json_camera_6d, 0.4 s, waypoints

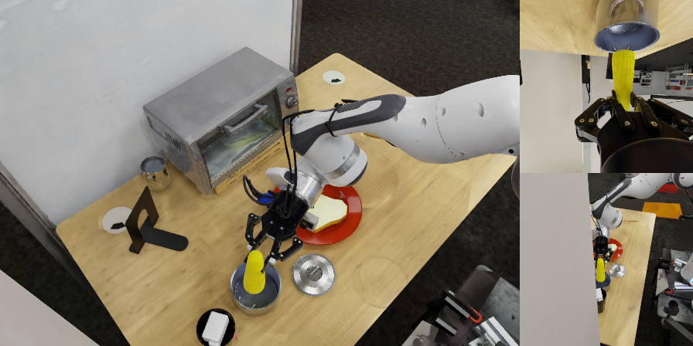R -8 191 786, -52 79 -32, 84 42 -33, 34. Camera 902, 0 -62 -78
{"arm": {"position": [-0.008, 0.191, 0.786], "rotation": [0.130, 0.442, 0.888, 0.844, 0.420, -0.332], "gripper": 0.034}}

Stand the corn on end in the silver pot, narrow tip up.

{"arm": {"position": [-0.011, 0.217, 0.824], "rotation": [0.142, 0.423, 0.895, 0.844, 0.421, -0.333], "gripper": 0.000}}
